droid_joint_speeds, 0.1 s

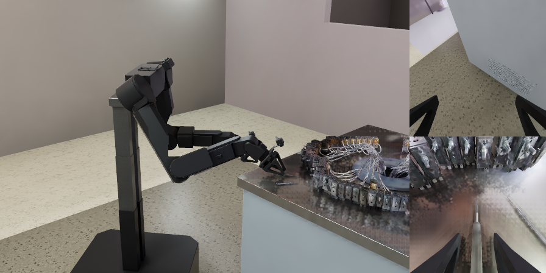R joints -37 18 30 -81 -22 -32 56, 731 -222 22, 79 -10 -60, -12 -99 0, 41. L joints 6 -9 0 86 1 0 -35, 608 269 -121, 84 8 -54, 1 -99 -14, 99. Torso joints 60. Base. Camera 676 -1950 792, -14 93 -34, 99 15 0

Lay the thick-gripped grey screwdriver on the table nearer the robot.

[0.00, -0.01, 0.00, 0.02, -0.02, 0.00, -0.07, 0.57, 0.00, 0.00, 0.00, 0.00, 0.00, 0.00, 0.00, 0.01, 0.000, 0.000, 0.000, 0.00]
